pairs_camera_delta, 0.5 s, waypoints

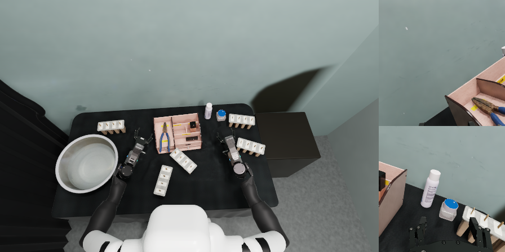R 208 35 1198, -20 -77 60, 93 -35 -14, 72. L -260 37 1206, 29 -81 52, 88 44 19, 72. Camera 1227, 0 -47 -88

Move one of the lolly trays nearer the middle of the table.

R: position x=+83 y=+77 z=-51 rotation rx=-15.3 ry=+2.8 rz=+26.1
